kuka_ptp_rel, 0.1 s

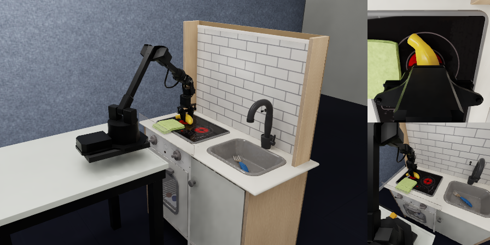R joints 25 43 -10 4 57 -71, 379 183 25, -1 0 -100, 100 5 -1, 32. Camera -399 -985 563, 51 78 -37, 84 -54 0

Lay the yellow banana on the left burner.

PTP_REL {A1 -0.03, A2 -0.01, A3 0.00, A4 0.02, A5 0.05, A6 -0.04}
GRIP(0.0)
